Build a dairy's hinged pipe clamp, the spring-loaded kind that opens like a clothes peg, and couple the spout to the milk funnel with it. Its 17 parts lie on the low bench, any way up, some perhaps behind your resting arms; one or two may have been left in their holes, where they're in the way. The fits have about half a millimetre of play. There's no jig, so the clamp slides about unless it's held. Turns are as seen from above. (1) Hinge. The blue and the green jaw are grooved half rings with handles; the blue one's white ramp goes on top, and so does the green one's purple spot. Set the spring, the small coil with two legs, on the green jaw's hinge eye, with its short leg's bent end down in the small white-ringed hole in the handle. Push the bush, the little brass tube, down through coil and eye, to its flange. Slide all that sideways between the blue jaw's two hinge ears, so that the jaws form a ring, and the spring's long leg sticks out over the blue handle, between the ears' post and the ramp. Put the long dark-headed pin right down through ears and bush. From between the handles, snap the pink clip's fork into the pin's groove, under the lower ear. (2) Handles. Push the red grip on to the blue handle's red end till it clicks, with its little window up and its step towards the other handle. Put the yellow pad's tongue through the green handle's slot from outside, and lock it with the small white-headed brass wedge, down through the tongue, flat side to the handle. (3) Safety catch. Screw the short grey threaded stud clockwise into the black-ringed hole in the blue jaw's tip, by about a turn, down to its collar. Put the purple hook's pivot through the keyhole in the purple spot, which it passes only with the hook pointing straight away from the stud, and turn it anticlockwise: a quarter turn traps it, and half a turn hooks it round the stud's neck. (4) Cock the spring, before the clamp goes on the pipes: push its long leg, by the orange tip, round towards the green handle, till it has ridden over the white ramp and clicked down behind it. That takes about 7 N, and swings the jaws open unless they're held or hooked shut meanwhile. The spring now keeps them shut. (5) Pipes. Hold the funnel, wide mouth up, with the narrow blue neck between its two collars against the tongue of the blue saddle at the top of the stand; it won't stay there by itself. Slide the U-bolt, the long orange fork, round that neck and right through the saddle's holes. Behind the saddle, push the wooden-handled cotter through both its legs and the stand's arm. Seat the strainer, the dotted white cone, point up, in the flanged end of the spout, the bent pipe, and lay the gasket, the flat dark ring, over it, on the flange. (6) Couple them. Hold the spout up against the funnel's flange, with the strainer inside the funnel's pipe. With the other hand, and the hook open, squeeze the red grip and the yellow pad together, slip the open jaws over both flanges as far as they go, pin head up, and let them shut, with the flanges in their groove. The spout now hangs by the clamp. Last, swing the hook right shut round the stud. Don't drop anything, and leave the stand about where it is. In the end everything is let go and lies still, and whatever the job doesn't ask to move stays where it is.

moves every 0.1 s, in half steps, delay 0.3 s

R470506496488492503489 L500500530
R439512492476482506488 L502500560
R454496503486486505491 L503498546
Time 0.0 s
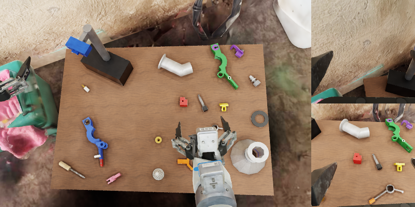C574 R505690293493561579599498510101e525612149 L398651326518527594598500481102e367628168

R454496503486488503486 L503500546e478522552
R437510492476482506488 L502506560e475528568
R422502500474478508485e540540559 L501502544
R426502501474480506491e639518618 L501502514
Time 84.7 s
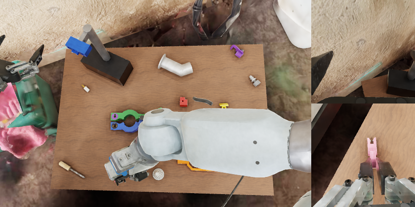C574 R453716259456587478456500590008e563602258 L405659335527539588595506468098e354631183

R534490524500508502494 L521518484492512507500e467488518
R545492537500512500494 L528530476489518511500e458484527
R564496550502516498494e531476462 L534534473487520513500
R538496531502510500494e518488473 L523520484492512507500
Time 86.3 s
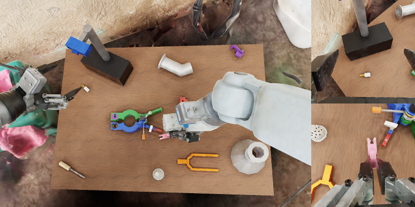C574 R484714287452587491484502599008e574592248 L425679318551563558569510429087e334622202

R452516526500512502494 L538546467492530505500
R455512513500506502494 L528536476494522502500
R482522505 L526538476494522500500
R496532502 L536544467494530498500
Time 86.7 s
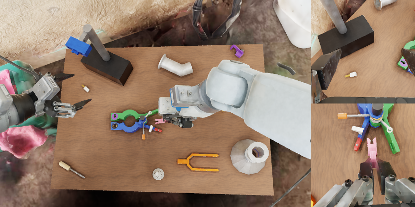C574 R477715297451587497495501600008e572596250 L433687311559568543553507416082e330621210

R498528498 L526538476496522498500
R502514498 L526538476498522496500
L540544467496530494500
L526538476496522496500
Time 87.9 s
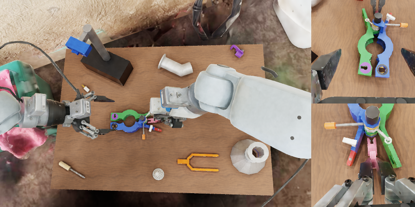C574 R475720298452587498496500600008e568600252 L449707297576565507510499400082e337627227

L510512493500504500500
L510512493498506498500
L510514495498506498500
L506512498
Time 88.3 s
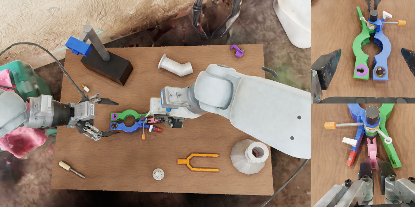C574 R475720298452587498496500600008e568600252 L451709296576564505507499400082e339628228

L504506498
hold
hold
hold
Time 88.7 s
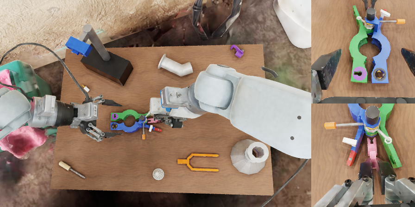C574 R475720298452587498496500600008e568600252 L452711295577564503505499400082e340629229

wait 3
L508512499
L514522499
L514524499
L506518504
L504514504
L506514504
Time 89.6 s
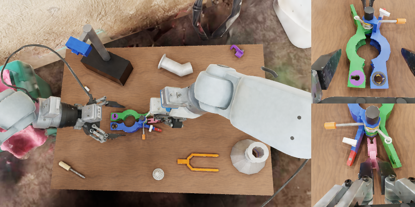C574 R475720298452587498496500600008e568600252 L454714295577564502504498400082e342631230

L506514502
L506514502
L504514504
L504510502
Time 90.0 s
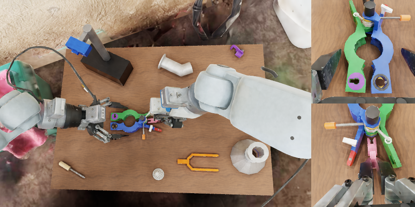C574 R475720298452587498496500600008e568600252 L455717295577564502504498400082e344632231

L500506502
hold
hold
L500500502502498500467
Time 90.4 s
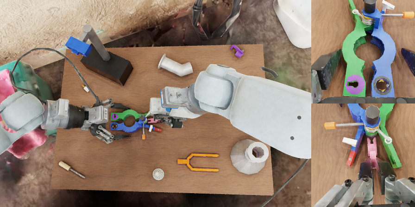C574 R475720298452587498496500600008e568600252 L456719295577564502504498400082e345633231

L500500502502498500467
L500500500500500500477
L500498500500500500487
L500498500500500500487
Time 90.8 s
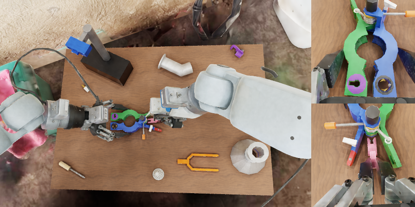C574 R475720298452587498496500600008e568600252 L456719295577564503505499400063e345633231

L500500500500500500487
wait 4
R498500498
R496500498500502498494
R496498496498504498494
R494498496498504498494
R492498499
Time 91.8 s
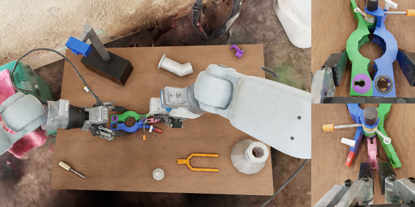C574 R475720298452588498496500600008e568600252 L456719295577564503505499400063e345633231

R488498499
R488498499
R488498501
R488498501
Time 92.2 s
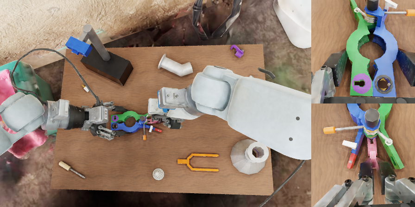C574 R474720297453588498498501600008e568601252 L456719295577564503505499400063e345633231

R486498501
R484500499
R480500499
R476500500
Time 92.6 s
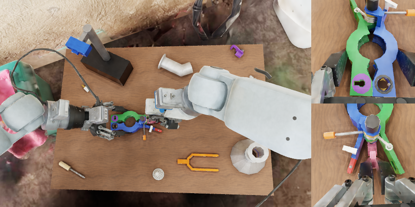C574 R473720298453588498498501600008e567601253 L456719295577564503505499400063e345633231

R472500498
R470498498
R476498496
R486498497
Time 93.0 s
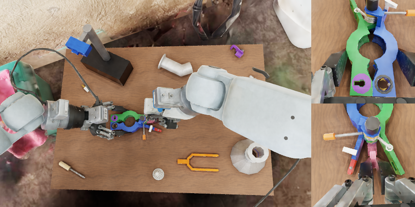C574 R470720298454589498498501600008e567602253 L456719296577564503505499400064e345633231

R492498497
R494498496
R498498498
R504498498
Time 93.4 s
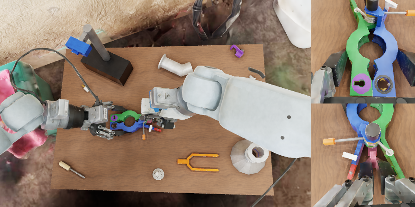C574 R470720298454589498499501600008e566602254 L456719296577564503505499400064e345633231

R506498498
R504500498
hold
hold
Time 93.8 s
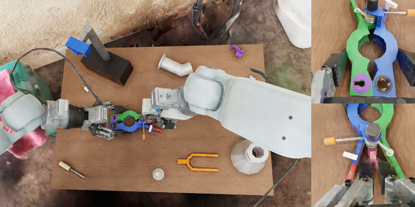C574 R471720298453588498498501600008e567602253 L456719295577564503505499400064e345633231

hold
R500500500500500500514
R500500500500500500507
hold
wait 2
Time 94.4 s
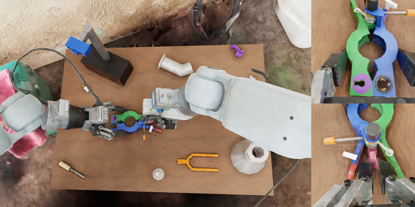C574 R471720297453588498498501600015e567602253 L456719295577564503505499400063e345633231

hold
R508476501
R514450501500502498500
R515458511502518496500
R509476513502532494500
R512490503499536492509
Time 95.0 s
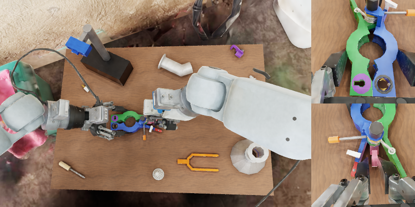C574 R473717297454589498499502600014e569600251 L456719295577564503505499400063e345633231

R510492503500534494509
R510492505500534494511
R512492505499536492506
R512490505502536494500
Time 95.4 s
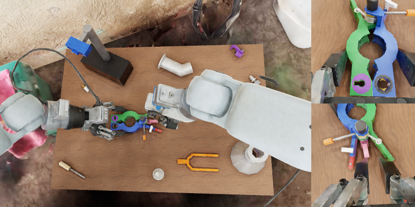C574 R477714300461591510527501596022e572599246 L456719295577564503505499400063e345633231

R510492505502534496500
R512494505502536496500e503506484
R513492507504536498500e503500490
R514492503504534500508
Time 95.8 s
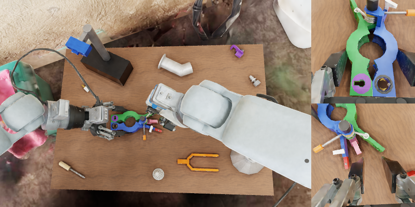C574 R480713301468593519548499587027e573601241 L456719295577564503505499400063e345633231

R514494503504534500508
R512494505506536500512
R510492505506536502508e500506494
R508494503506536504507e498502500
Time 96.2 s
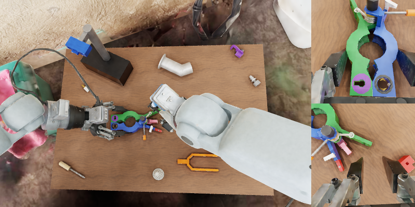C574 R485712302476593529570495571033e573602238 L456719295577564503505499400063e345633231

R513494507508534501500
R512494503508534501500
R508494503508534505500
R508494505511534507500
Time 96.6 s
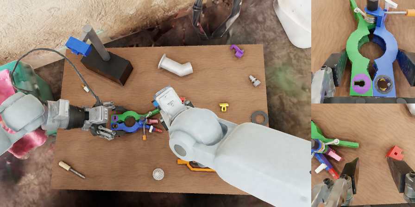C574 R489710304486590541588492546042e573605234 L456719295577564503505499400063e345633231

R512494505511534507500e495512486
R510494503511532509500e495514484
R512494503513532509500
R512496501513534509500
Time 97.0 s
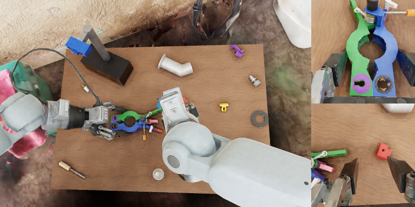C574 R492709305493587549597493525042e571608230 L456719295577564503505499400063e345633231

R510496505511532507500
R504498504506518504500
R504504506504510502500
R507510508504508502500
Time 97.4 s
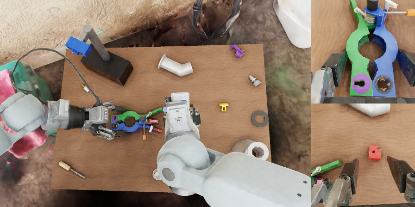C574 R495708306501582558600499500042e570612227 L456719295577564503505499400063e345633231

R505514508502508502500
R505514508502508502500
R503508508
R504504504
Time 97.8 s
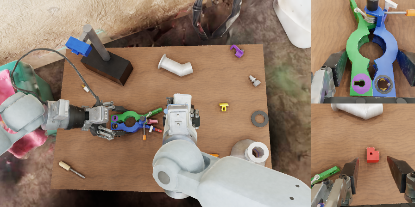C574 R496710307503580559600500495042e568614226 L456719295577564503505499400063e345633231

R502498504
hold
hold
hold
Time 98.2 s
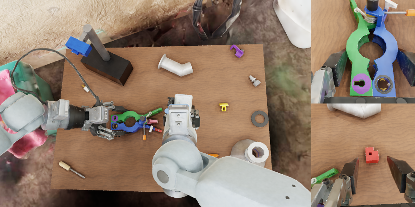C574 R496711308504580560600500492042e567615226 L456719295577564503505499400063e345633231

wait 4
R500514504500500500493
R501524508500498500493
R501528510500498500494
R502520506
R500516504
R500516504
R498516504
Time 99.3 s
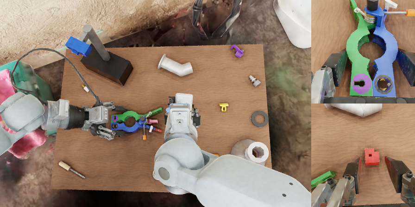C574 R496715309504580560600500493036e566617227 L456719295577564503505499400063e345633231

R500516506
R498514506
R500510504
R498508502
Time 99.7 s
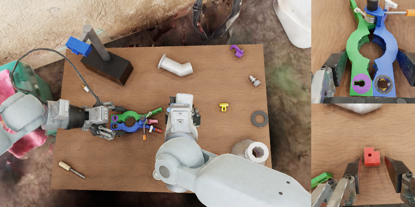C574 R496718310504580560600501493036e565618227 L456719295577564503505499400063e345633231

R498504500
hold
R498500500500500500474
R498500500500500500474
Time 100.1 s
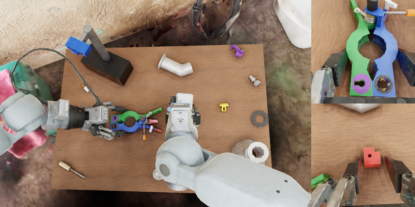C574 R496719310504580560600500493036e565618227 L456719295577564503505499400063e345633231

R498500500500500500483
R498500500500500500490
R498500500500500500489
R498500500500500500489
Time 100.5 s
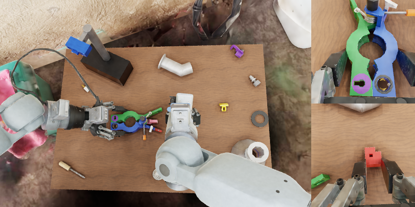C574 R497719310504580560600500493021e564618227 L456719295577564503505499400063e345633231

hold
hold
hold
hold
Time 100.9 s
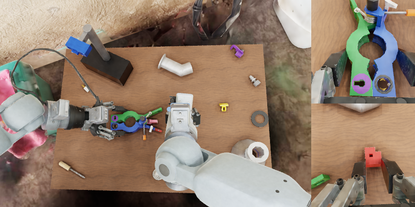C574 R496719310504580560600500494021e566617227 L456719295577564503505499400063e345633231

R496486496498492500490
R493470490496484498490
R493474484494474498490
R486490479492466499490
R492498476492466497490
R490498477492466497490
R490498477492464497490
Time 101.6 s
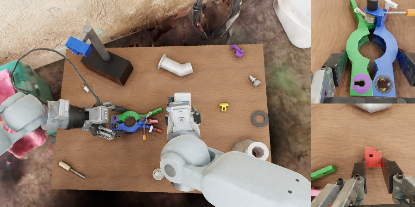C574 R494716307495583556599499510021e569612228 L456719295577564503505499400063e345633231

R490498479494464498490
R492498478496464498490
R492500476496464500490
R492500476498464500490e514474495
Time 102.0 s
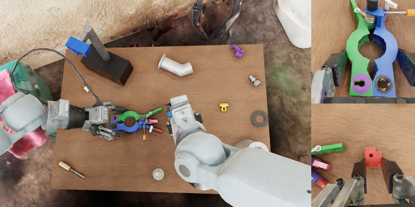C574 R491716302481586548592499539021e574604229 L456719295577564503505499400063e345633231

R496502478498464500490e512478495
R496502478498466500490
R499502480500466500490
R496502476502466504490
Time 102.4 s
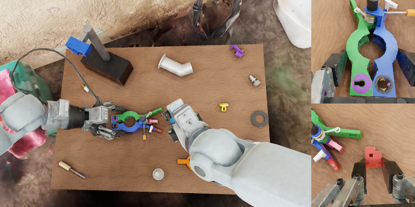C574 R488715298468586539578501562021e577599230 L456719295577564503505499400063e345633231

R498502476504466504490
R500504476504466504490
R496504478504466506490
R499504480504466506490
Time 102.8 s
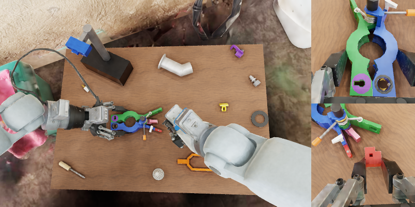C574 R485715293457584533562501579021e578596230 L456719295577564503505499400063e345633231

R501504482504470504490
R503504490504480502490
R504508496502492500490
R502514498
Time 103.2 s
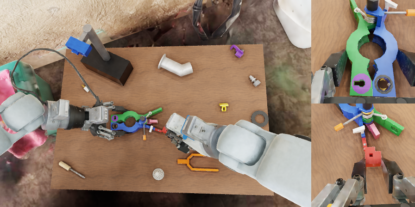C574 R483715289446581523539500592021e579594231 L456719295577564503505499400063e345633231

R498516498500498500490
R498516496
R500516496498498500490
R500510496
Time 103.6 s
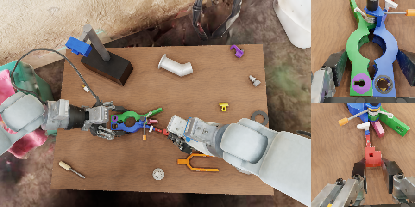C574 R483717289445581523537499593021e579594232 L456719295577564503505499400063e345633231

R502504498
hold
hold
hold
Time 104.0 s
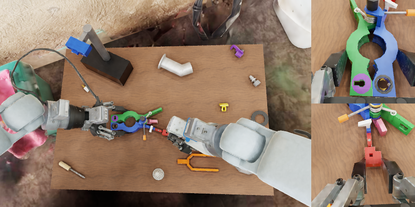C574 R482719289445581522536499593021e578596233 L456719295577564503505499400063e345633231

hold
R498504498500498502490
R496506500
R498506500
R496502500
hold
R498502500
